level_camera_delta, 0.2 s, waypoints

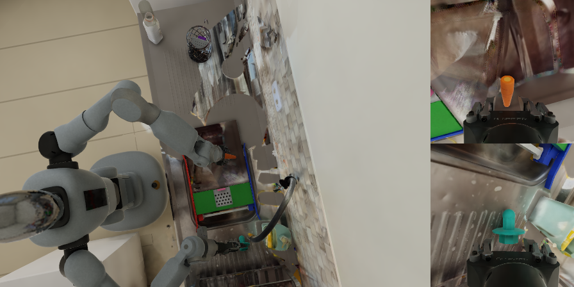R 136 1408 -359, 74 65 -16, 64 -62 45, 57. L 78 1414 71, 38 93 0, 13 -6 99, 45. Camera 1456, 1 100 9, 100 -1 0

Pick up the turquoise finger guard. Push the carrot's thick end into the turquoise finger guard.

R506504498500500500501 L504505501500500500499
